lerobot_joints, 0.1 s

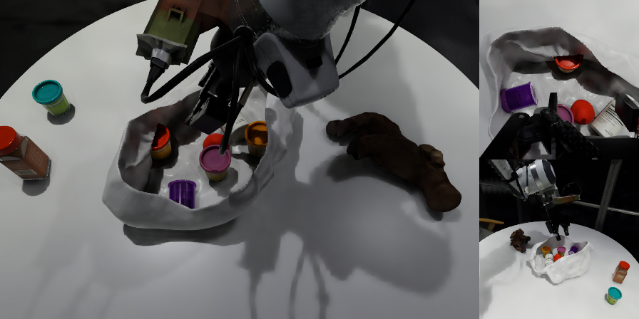R joints 8 56 0 -69 -30 112 -55, 714 -6 160, -10 -48 -87, -98 20 0, 60. Camera 1008 52 563, -46 0 -89, -1 100 0
{"j1.pos": 8.2, "j2.pos": 55.7, "j3.pos": -0.3, "j4.pos": -69.3, "j5.pos": -29.7, "j6.pos": 112.3, "j7.pos": -55.5, "grip.pos": 71}

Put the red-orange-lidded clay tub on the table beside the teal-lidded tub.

{"j1.pos": 8.2, "j2.pos": 60.0, "j3.pos": -0.5, "j4.pos": -64.9, "j5.pos": -29.7, "j6.pos": 111.9, "j7.pos": -55.6, "grip.pos": 71}
